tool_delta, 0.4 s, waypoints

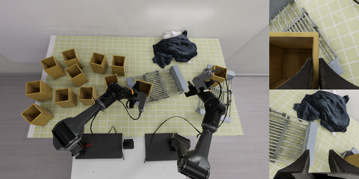R 340 700 309, -5 64 76, 83 -40 39, 30. L 70 776 249, 54 82 18, -26 36 -89, 6. Camera 982, 4 94 35, 100 -4 0

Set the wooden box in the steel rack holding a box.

R524443484507512477499 L530469523505507526494
